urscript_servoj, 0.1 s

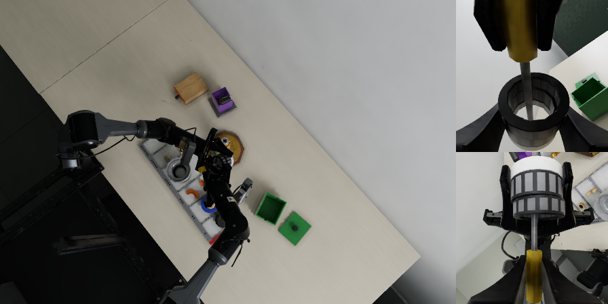R joints 15 94 -74 67 60 34, 338 -35 301, 15 88 -46, -67 -25 -70, 15. L joints -26 113 -63 49 -57 12, 400 -40 241, 41 -91 -1, -65 -29 -70, 51. Camera 278 -204 1387, 12 16 -98, 79 -61 0
servoj([0.2613, 1.6420, -1.2920, 1.1613, 1.0546, 0.5898]) # right
rq_move(217) # right
servoj([-0.4598, 1.9762, -1.0975, 0.8593, -0.9946, 0.2136]) # left
rq_move(124) # left

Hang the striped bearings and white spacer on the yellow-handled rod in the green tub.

servoj([0.2621, 1.5561, -1.1989, 1.0816, 1.0084, 0.4478]) # right
rq_move(255) # right
servoj([-0.4906, 2.0053, -1.1113, 0.8866, -1.0491, 0.3891]) # left
rq_move(150) # left
